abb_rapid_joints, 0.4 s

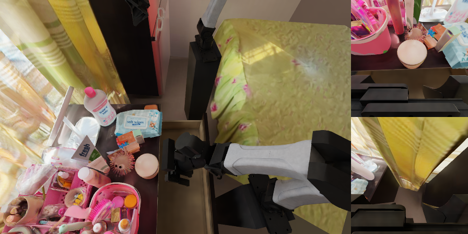R joints 0 73 72 -42 0 0, 335 -382 228, 73 1 -69, 1 -100 0, 74. L joints -37 89 37 3 -18 -16, 294 217 15, 68 -12 -73, -23 -97 -5, 74. Camera 323 366 714, -10 -46 -88, -98 21 0
T_ROB_R: MoveAbsJ [0.3,72.8,71.9,-42.4,-0.4,-0.3], vmax, fine, tool0;
T_ROB_R: g_MoveTo 74.0;
T_ROB_L: MoveAbsJ [-36.8,89.3,36.7,3.0,-17.9,-15.5], vmax, fine, tool0;
T_ROB_L: g_MoveTo 73.6;

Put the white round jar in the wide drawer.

T_ROB_L: MoveAbsJ [-36.4,89.4,38.9,8.8,-17.6,-15.2], vmax, fine, tool0;
T_ROB_L: g_MoveTo 74.0;
